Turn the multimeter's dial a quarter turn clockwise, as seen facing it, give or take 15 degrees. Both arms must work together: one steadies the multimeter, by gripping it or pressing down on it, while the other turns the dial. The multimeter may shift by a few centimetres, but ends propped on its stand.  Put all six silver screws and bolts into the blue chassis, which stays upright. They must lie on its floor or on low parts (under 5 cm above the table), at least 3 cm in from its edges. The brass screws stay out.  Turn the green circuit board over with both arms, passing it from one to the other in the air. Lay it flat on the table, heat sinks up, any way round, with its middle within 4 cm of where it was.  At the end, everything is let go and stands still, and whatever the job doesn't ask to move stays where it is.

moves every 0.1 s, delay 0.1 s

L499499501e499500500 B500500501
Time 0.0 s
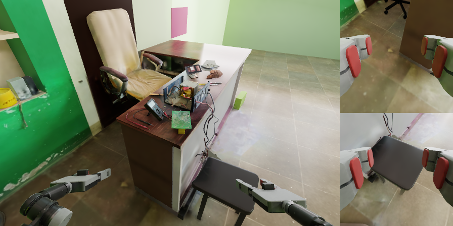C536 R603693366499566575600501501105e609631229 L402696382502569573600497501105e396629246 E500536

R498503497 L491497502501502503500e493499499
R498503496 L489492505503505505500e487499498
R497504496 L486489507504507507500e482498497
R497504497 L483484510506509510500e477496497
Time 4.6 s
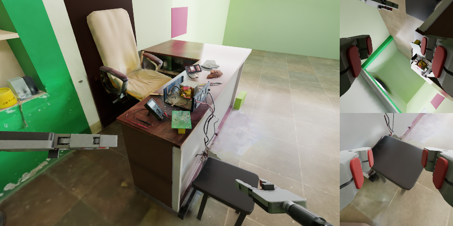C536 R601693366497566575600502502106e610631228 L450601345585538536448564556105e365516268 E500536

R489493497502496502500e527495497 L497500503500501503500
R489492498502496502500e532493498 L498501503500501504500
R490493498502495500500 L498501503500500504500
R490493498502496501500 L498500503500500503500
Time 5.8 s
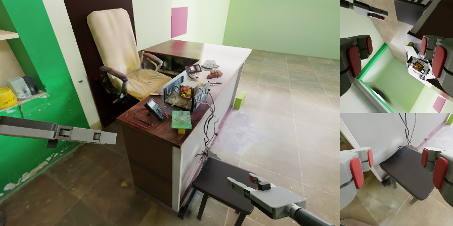C536 R586682364478557579597508521106e628625225 L446601349580550534441556558105e373511268 E500536

R490493498502496501500 L498501502500500503500
R490494498502497501500 L498501502500500503500
R490493498502496501500 L497500503500501503500
R489493498502496502500 L498500503500501504500
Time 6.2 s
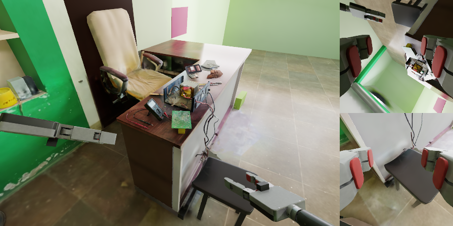C536 R582680363472555579596509527106e632624224 L445601350578554533439553558105e375510269 E500536

R489493498502496502500 L498501503500501504500
R489493498502496501500e511494503 L497501503500501503500
R489493498502496501500 L497501503500501503500
R489493498502495501500 L498500503499501503500
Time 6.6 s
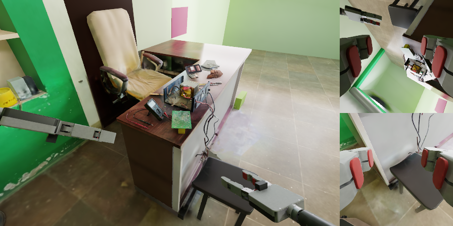C536 R577676362466551579594511534106e635622225 L444601352575558532437550559105e378509269 E500536

R491494498502496501500 L498500503499500503500
R491494498502496502500 L497501503500501504500
R489493498501496502500 L497500503500501504500
R489493499501496501500 L498500503500501503500
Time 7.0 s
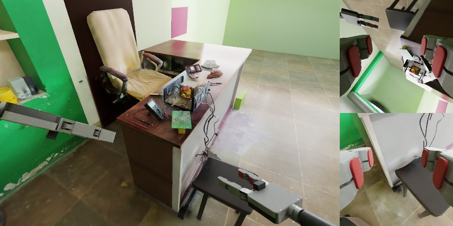C536 R572673361459548578591512540106e638620225 L443601353573562531435547560105e381509270 E500536

R489493499502496501500 L498501503500501503500
R489493498503496501500 L497501503500500503500
R489493498502496502500 L497500503500501503500
R490493498502496502500 L497500503500501504500
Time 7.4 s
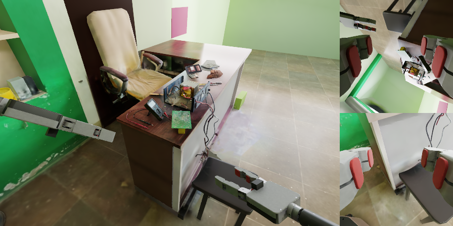C536 R567670361453544577588513546106e641619227 L441601355570565530434544561105e384509271 E500536

R491493499502496501500 L498501503500501503500
R490494499502496501500 L498501503500501503500
R489493498502496501500 L497501503500500504500
R489493498502496501500 L498500503500501503500
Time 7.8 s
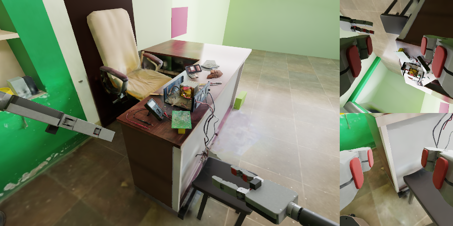C536 R562667360448541575584513552106e643617229 L440602356567568529432540561105e386509272 E500536

R489492499502496502500 L498500503500501503500
R490493499502496502500 L497501503500500503500
R489493498502496501500 L497501503500501503500
R489493498502496501500 L497501503500501504500
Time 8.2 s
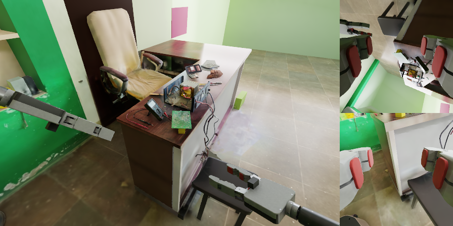C536 R557664359442537572581514557106e644616231 L439602358564571529431537562105e389508273 E500536

R490493499502496502500 L498501503500500504500
R490493499502496501500 L498500503500501503500
R489493498502496501500 L497500503500501503500
R489492498502496502500 L497501503500500503500
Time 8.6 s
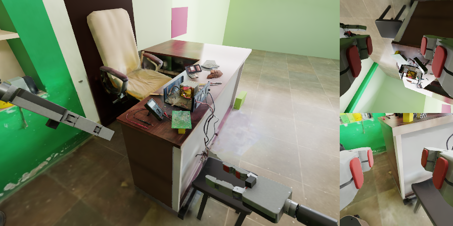C536 R552661358437534570577514563106e646615234 L438602359560575528430533563105e391509274 E500536

R490493499502496502500 L498501503500501503500
R489493499502496501500 L497501503499501504500
R489493499502496501500 L497501503499501504500
R489492499502496502500 L497501503500501503500
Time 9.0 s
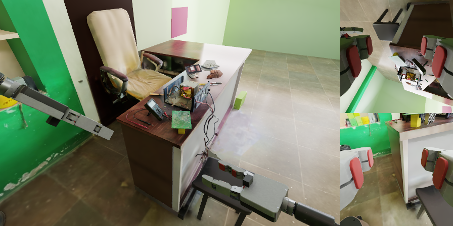C536 R547657358432530567572514568106e647613237 L437602360557578527429530564105e394510275 E500536

R490493499502496501500 L497501503500500503500
R490493498502496501500 L498500503500500503500
R490492498502496502500 L498500503500501503500
R489493499502496502500 L497501503500501503500
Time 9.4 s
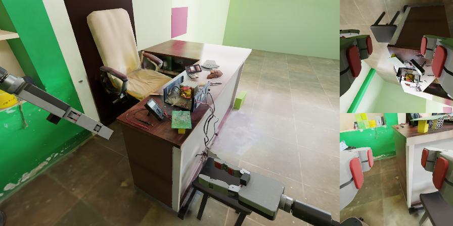C536 R542654357427526563567513573106e648612241 L436602362553580526428527564105e396510277 E500536

R489493499503496501500 L497501503500501504500
R489492499503496501500 L497501503500501504500
R489492499502496501500 L497501503500501503500
R489493499502496501500 L497500503500500503500
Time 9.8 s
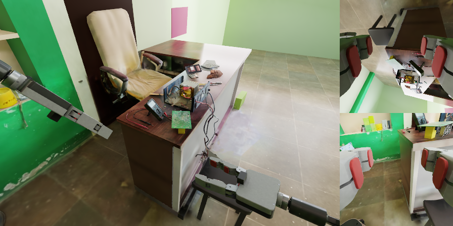C536 R537651356423523559562512577106e648611245 L434602363550583525428523566105e398512278 E500536

R490493499502496502500 L497500503500500503500
R490493499502496502500 L498501503500501503500
R489493499502496501500 L497501503500501503500
R489492499502496501500 L497501503500501503500
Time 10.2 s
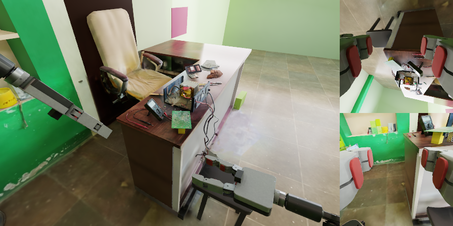C536 R533648355418519555557511581106e647610249 L433602364546585525428520566105e400513280 E500536

R489492499502496502500 L497501504500501504500
R489492499502496502500 L497501503500500504500
R489492499502496502500 L497501503500500503500
R489493499502496502500 L497500503500501503500
